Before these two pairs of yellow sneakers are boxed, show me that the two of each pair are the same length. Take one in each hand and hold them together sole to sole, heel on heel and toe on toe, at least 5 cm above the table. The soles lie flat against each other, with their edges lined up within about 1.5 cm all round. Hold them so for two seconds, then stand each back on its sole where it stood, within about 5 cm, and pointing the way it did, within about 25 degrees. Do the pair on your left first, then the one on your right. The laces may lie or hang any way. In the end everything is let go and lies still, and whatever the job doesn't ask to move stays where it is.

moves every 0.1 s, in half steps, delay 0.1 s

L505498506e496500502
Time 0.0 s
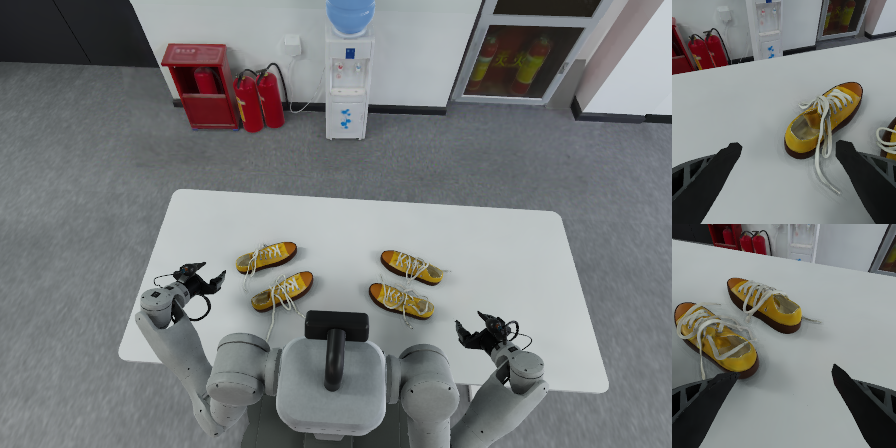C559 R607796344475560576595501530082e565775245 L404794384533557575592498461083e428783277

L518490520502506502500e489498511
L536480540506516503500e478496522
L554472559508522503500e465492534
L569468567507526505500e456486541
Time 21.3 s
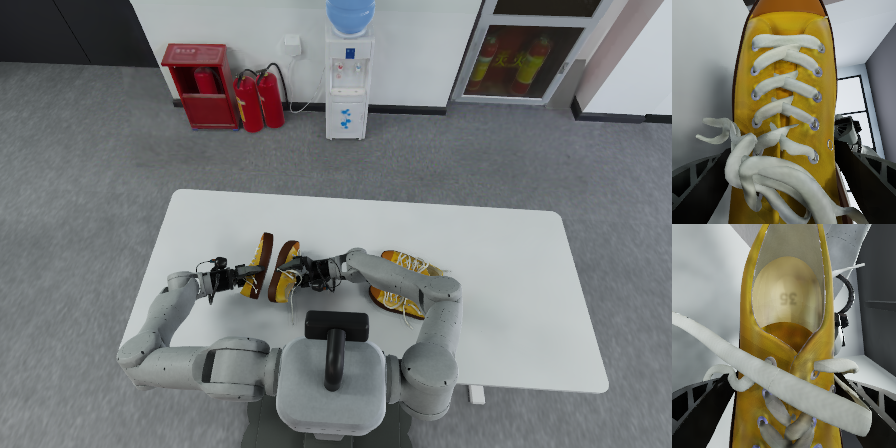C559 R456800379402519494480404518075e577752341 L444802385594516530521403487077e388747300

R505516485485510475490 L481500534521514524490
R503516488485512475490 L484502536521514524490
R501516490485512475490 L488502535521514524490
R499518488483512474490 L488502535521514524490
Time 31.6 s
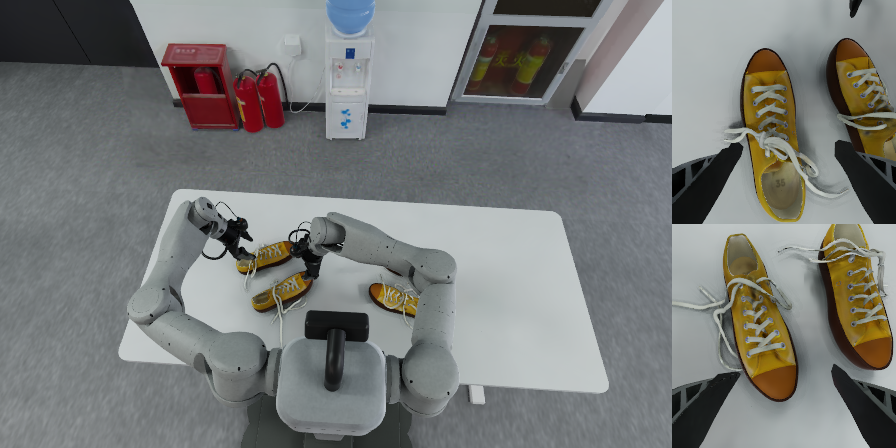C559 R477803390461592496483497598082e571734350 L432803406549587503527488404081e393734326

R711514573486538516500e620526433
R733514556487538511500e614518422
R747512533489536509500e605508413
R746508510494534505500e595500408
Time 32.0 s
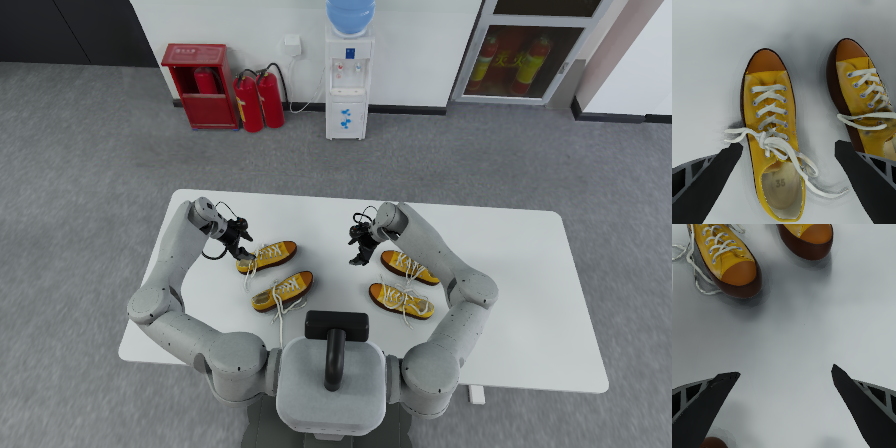C559 R522805403451587499509506599082e594738336 L432803406549587503527488404081e393734326

R736504487496530500500e583492407
R710496470496526498500e566486417
R677492465498522496500e549484429
R631492468500516496500e534486444
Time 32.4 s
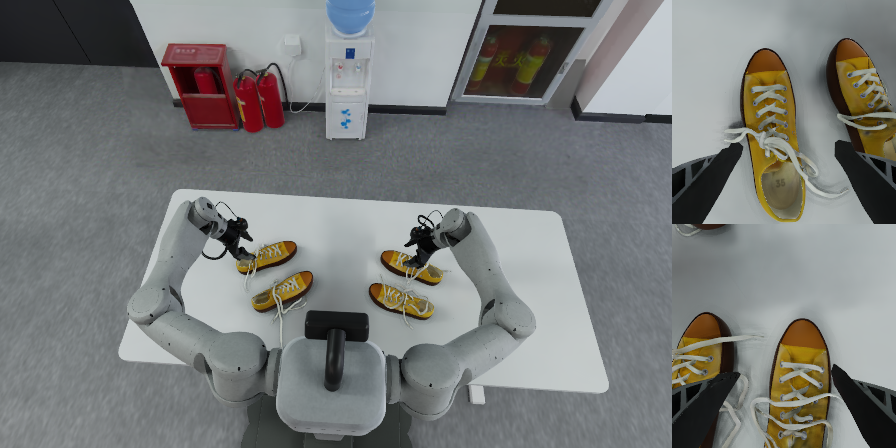C559 R568804400451587507528509596082e610736319 L432803406549587503527488404081e393734326

R576496478500508498500e519490468
R529500489e507496487
R508500495
R502502496
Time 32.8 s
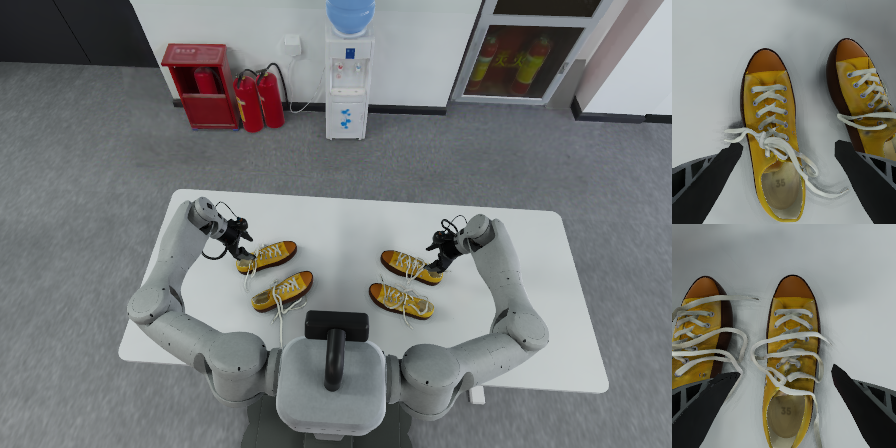C559 R582803397452588509533508594082e614734313 L432803406549587503527488404081e393734326

R504502496
R504502498
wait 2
L512502503500502498500e505502508
L549504511499504494500e516508520
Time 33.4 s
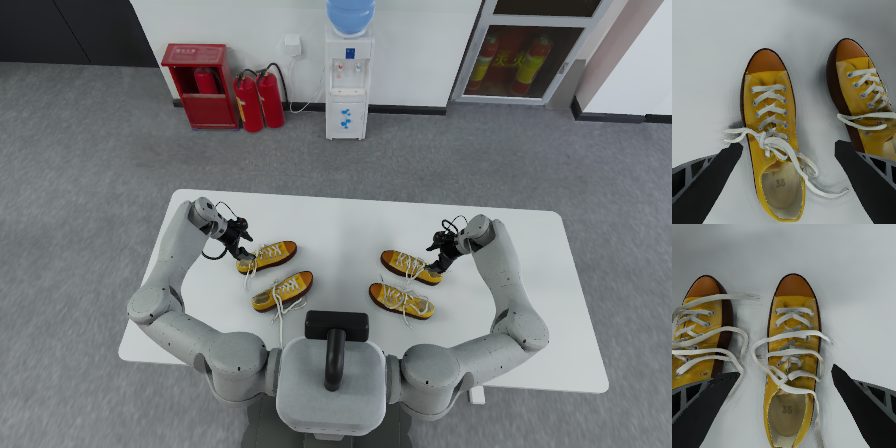C559 R582803397452587509533508594082e614734313 L433803406550587503527488404081e394734327

L601508522501510492500e530514539
L649508525501514490500e546516556
L691504518501518490500e561514566
L722500507501524490500e578512574
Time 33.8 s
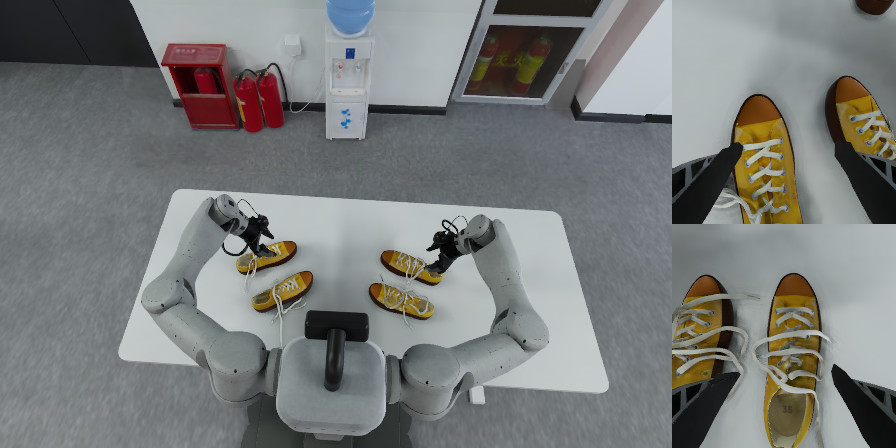C559 R582804397452588509533508594082e614734313 L455805410554584500521487403081e401736335

L744494489501528492500e593506579
L750490466504528496500e604498576
L747486442504532500500e614490569
L735488417504534504500e625480563
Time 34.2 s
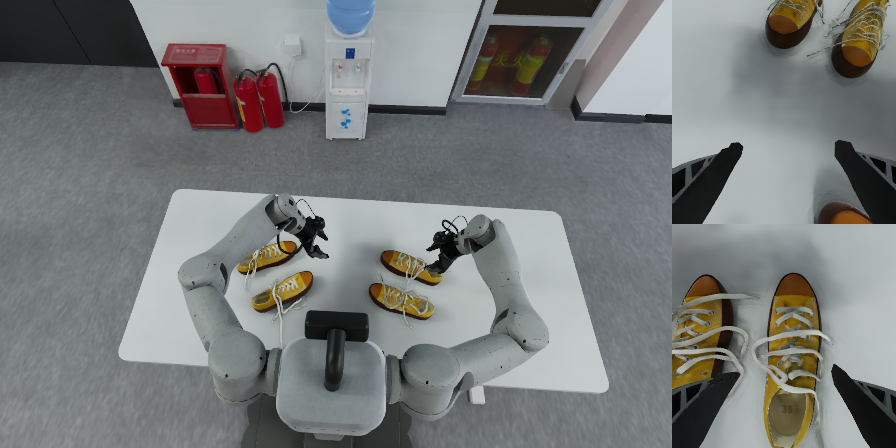C559 R582804397452588509533508594082e614734313 L504804406557582491503487401081e419737349

L713492403509534509500e628472551
L684498390511534513500e627468537
L653502388514532515500e621464524
L620508393514528517500e612464512
